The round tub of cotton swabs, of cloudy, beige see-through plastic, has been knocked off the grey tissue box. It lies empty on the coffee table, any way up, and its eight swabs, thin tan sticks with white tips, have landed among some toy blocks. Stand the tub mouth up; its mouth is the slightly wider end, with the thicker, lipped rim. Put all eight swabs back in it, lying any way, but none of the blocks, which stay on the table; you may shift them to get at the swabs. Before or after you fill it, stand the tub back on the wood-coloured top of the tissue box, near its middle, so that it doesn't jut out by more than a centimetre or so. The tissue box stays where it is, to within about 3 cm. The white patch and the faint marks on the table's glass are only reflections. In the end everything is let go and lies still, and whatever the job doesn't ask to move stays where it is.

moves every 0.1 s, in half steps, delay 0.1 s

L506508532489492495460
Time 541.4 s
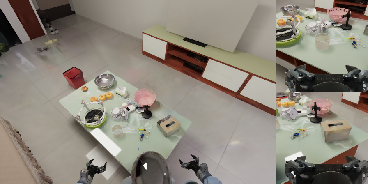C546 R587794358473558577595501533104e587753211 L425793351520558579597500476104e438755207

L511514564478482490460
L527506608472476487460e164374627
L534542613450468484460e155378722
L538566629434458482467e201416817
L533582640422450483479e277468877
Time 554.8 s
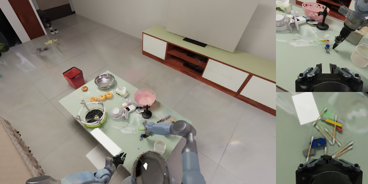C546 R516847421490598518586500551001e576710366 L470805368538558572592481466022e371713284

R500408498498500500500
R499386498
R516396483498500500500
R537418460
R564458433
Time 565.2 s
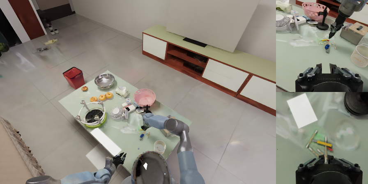C546 R514837437491598518591500542010e563706367 L470805368538558572592481466022e371713284

hold
hold
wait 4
R499520504
R496540509
R497542505
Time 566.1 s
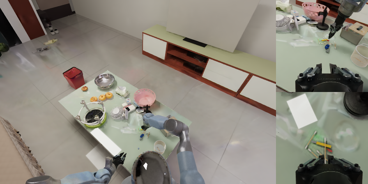C546 R514840438491598518591500542010e562708367 L470805368538558572592481466022e371713284

R499532506
R500520508
R499514504e503522497
R500506502e507514498
hold
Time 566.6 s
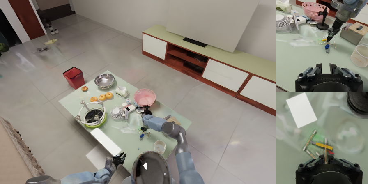C546 R513846439492598518591500542010e560716367 L470805368538558572592481466022e371713284

R500500502502500499490
R500502502502500499491
R497502497
hold
R505472489498498500500
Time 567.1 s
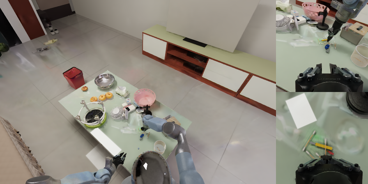C546 R513847440492598519591499542001e561715367 L470805368538558572592481466022e371713284

R511442480
R533414459495500497499
R548410430491500496499e590410493
R556420409490498498499e596414485
R556432398488498497499
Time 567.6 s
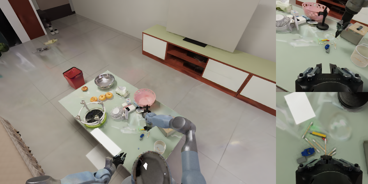C546 R522830430495599514591499541001e574699366 L470805368538558572592481466022e371713284

R564456390489498495499
R573476388489498495499
R579494381489498495499
R574500384489498495499
R561504402491498496499e537462474
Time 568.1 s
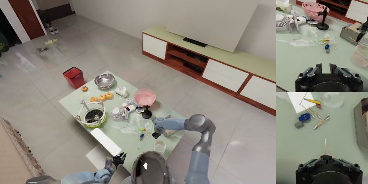C546 R540822403498600505591500542002e594684359 L470805368538558572592481466022e371713284

R549502426493500496499e519464480
R528498462
R509500488
hold
hold
